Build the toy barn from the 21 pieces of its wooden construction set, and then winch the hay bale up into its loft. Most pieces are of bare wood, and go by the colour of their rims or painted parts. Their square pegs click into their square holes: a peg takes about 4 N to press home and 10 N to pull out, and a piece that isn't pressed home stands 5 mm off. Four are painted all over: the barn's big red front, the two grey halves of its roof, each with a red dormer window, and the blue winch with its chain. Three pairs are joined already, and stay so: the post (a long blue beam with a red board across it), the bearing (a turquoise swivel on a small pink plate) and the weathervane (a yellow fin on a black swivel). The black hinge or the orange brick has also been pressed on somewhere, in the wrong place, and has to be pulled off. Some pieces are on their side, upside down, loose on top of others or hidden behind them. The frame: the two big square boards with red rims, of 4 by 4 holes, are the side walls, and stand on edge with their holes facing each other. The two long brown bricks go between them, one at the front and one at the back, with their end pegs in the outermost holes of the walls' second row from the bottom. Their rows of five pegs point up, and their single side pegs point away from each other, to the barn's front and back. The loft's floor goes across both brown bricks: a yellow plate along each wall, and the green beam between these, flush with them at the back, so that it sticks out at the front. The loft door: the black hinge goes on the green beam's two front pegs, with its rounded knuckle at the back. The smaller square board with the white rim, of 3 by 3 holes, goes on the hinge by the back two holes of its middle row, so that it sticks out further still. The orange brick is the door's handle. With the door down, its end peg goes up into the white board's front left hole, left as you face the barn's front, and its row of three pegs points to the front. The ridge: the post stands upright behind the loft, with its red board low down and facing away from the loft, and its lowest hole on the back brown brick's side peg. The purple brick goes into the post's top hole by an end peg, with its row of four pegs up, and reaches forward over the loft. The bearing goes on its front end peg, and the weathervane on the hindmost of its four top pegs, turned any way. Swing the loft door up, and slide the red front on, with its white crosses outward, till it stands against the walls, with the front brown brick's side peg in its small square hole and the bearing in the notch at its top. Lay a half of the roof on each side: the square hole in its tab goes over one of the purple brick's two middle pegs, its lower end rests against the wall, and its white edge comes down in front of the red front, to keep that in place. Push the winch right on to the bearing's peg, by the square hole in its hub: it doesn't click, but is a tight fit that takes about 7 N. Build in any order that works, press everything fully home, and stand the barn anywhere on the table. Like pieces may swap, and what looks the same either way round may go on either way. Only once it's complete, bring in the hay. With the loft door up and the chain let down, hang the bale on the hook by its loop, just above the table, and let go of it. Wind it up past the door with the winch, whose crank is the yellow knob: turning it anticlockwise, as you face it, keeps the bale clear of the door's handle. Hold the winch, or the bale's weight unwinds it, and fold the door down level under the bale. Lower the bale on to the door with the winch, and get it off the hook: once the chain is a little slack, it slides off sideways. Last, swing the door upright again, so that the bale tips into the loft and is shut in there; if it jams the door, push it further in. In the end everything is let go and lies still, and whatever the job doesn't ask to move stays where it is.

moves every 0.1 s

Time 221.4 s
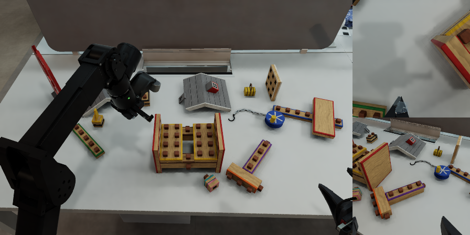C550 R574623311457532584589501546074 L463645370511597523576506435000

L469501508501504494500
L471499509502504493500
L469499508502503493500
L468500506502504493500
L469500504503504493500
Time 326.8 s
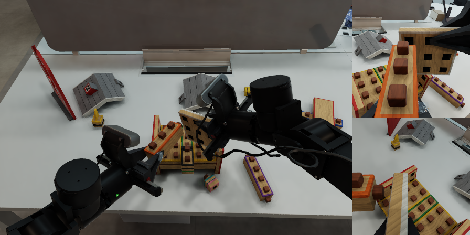C550 R507614342431551552559498580015 L487619326563521575577474442031

R499499498 L503492500502501498490
R499499498 L502492500
R499499498 L502494500
R499498498 L502495500
R499498499 L501497500
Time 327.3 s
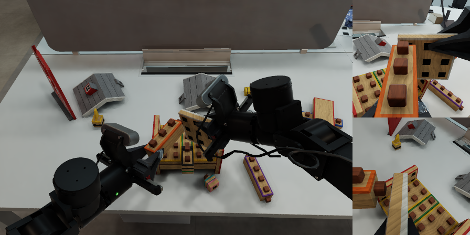C550 R507614342431551552559498581015 L487617326564519575576474441031

hold
hold
hold
L503501501
L505502502500501499490
L504501502
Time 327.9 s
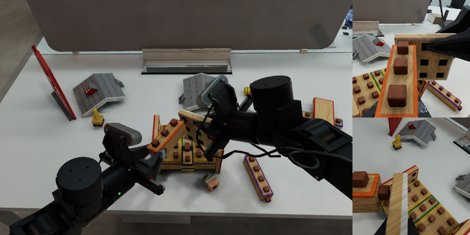C550 R507614342431550552559498581015 L489617326565518574576474440031

hold
hold
hold
hold
L500500502
L501500504
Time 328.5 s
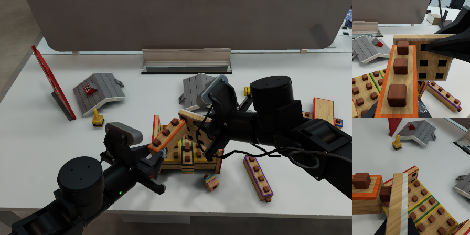C550 R507614342431550552559498581015 L489617327565518574575474440031

L503500504
L503499504
L502499504
R498500497 L501499504
R497500497 L500499503
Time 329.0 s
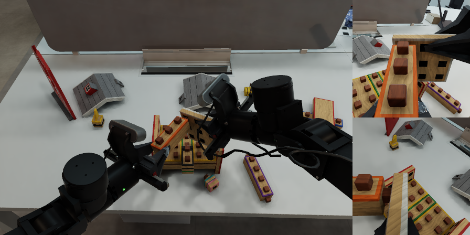C550 R508614343432550553560497580015 L491617328566518573575474439031

R497500496499497501490 L500499502
R496500496499497501490
R496500496499497501490
R496500496499497501490
R496500496499497501490
R496500496499497501490 L499498501
R496500496499497501490
R496500496
R496500496
R497500496 L497499496
R497500496 L494500493
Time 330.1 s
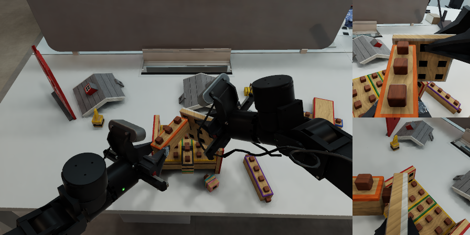C550 R508613342431550552559497581015 L490617327566518573575474439031

R498501498499499501490 L495500494
L496500497
R501502501 L496499499
R502502502 L498499502
R503503502 L501500504
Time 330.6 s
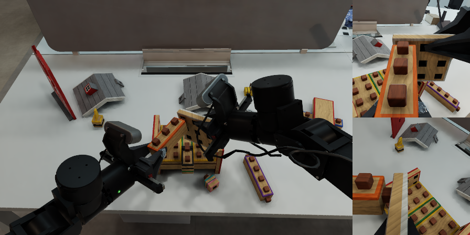C550 R507613342429549551557498582015 L489617327566518573575473439031

R503503502 L502500505
R502501501 L502499505
R500500500 L501497505
R499500498 L500497505
R498499498 L500497503
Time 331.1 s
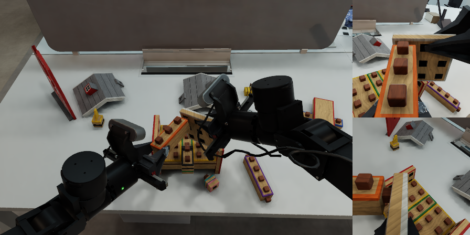C550 R508614343431550553560497580015 L490617328566519573575473439031

R497500497 L499497503
R497499496 L499496502
R497499497 L499496502
R497499496 L498497502
R497499496 L498497502
R497499496 L499497502
R497499496 L499497502
R497500497 L499497502
R497500497 L498497502
R497500497 L495498498
R498500497 L493498495
R499500498 L494499495
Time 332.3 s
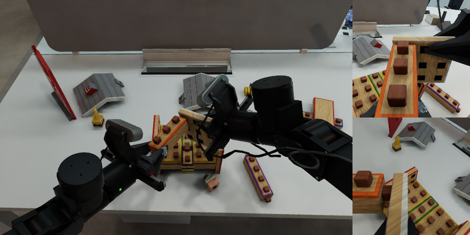C550 R507614342430549552558497581015 L489616327566518573575473439031

L495500497
R502501501 L495500499
R502502502 L498501502
R503502502 L500501505
R503501502 L501500505
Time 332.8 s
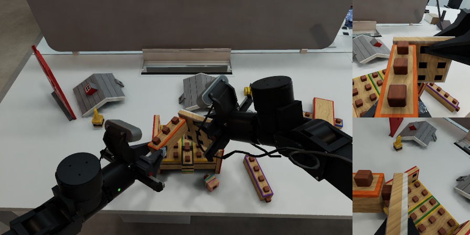C550 R507614342430550551558498581015 L489616327566518573574473439031

L501499505
L500499505
R498500499 L500498505
R501500502 L500497503
L499497502
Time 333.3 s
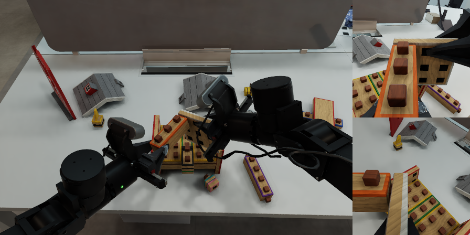C550 R507614342430550551558498581015 L490617329566519573575473439031

L499497502
L499497502
L499498501
L498498501
L498498501
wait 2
R497502495498496500490 L499497502501499500490
R495502491497494501490 L499495504502499499490
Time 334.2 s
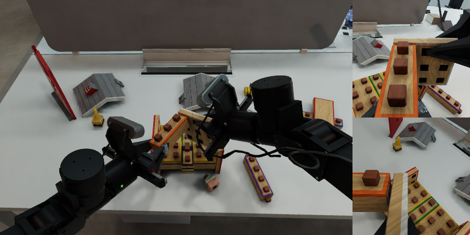C550 R507613342430549552558498581015 L490616329566518573575474439031

R493503488495492502490 L498493505
R493503488495492502490 L498494505
R491503486495491502490 L498493505502498498490
R489504483494489502490 L499492505502497498490
R487504480494487503490 L499491506503497497490
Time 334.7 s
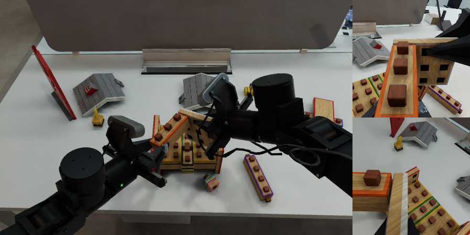C550 R507613342429550550557498582015 L490616329567518572574474438031

R486505478493486504490 L499490507503496497490
R484504476493485504490 L498489507503496497490
R484504475493485504490 L497489506503496497490
R484504475493486504490 L497489506503497497490
R484504475493486505490 L497489506503497497490
R484504475493486505490 L497489506503497497490
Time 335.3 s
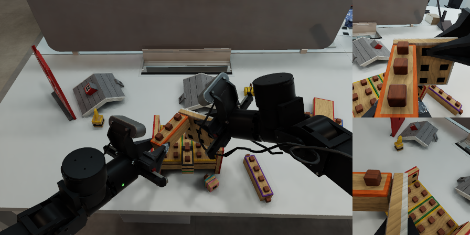C550 R507614342429550550557498582015 L490616330566518573575475438031

R484503475493486504490 L498489506503497497490
R484503475492486504490 L498489506503497497490
R484504475492486504490 L497489506503497497490
R484504474492486505490 L497489505503497497490
R484504474493486505490 L497489505503497497490
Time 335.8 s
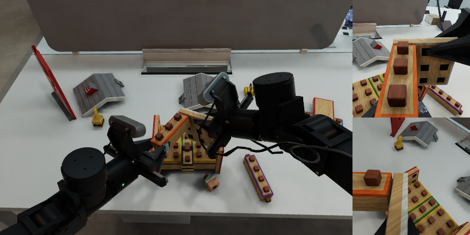C550 R507613343429550550557498582015 L490616330566518573575474438031

R483504475493486505490 L497489505503497497490
R484504475492486504490 L497489505503497497490
R483501475493486505490 L498493504502497498490
R482500475494486505490 L498496504501498499490
R482498475495486506490 L499498503
R481496475495485506490 L499501502500499500490
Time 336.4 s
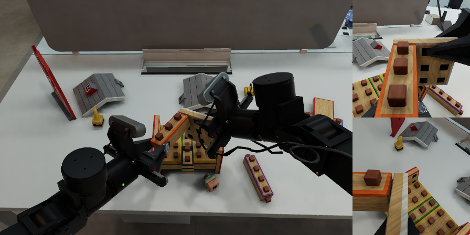C550 R507613343429550550557498582015 L490616330566518573575475438031

R481495476496485507490 L499504502499499501490
R480493475496485507490 L500506501498499502490
R480493475496485507490 L500506501
R480493476496485507490 L499505501
R480493476496485507490 L499505501
R481493475496485507490 L500506501
R481493475496485507490 L500506501
R480493476496485507490 L499505501
R480493476496485507490 L499506501
R480493475496485507490 L500506501
R480493475496485507490 L500506501
R480493476496485507490 L499505501
R485495481497489505490 L499502501499499500490
R488496485498492504490 L498500501
R491497488498495503490 L497499501
R491498488498495503490 L498499501
R494499491499497502490 L498500502
R495500494500498501490 L498500502
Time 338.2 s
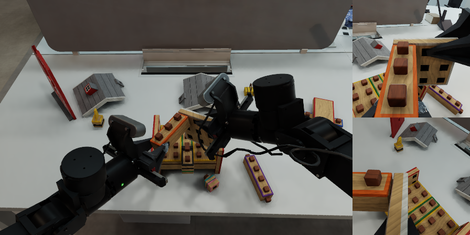C550 R507613342429549551557498582015 L490616329566518573575475438031

R497500497500499500490 L498500502
R500501499500501499490 L498500502
R502501501500503499490 L498500502
R503502502500503499490 L499500502
R503502501
